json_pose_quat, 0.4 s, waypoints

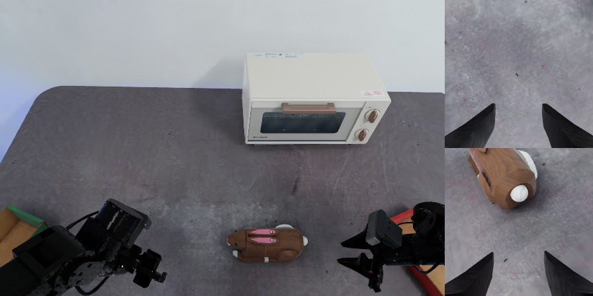R 236 -280 65, 21 66 -72, 86 -48 -19, 44. L 215 151 107, 31 -21 -93, -47 -88 5, 44. Camera 3 -5 739, 62 -1 -79, -1 -100 1
{"right": {"position": [0.236, -0.280, 0.065], "rotation": [0.259, -0.818, -0.438, -0.269], "gripper": 0.044}, "left": {"position": [0.215, 0.151, 0.107], "rotation": [0.069, 0.954, -0.231, 0.178], "gripper": 0.044}}

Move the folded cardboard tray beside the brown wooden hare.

{"right": {"position": [0.221, -0.308, 0.067], "rotation": [0.220, -0.877, -0.352, -0.243]}, "left": {"position": [0.204, 0.203, 0.113], "rotation": [0.051, 0.976, -0.109, 0.181]}}
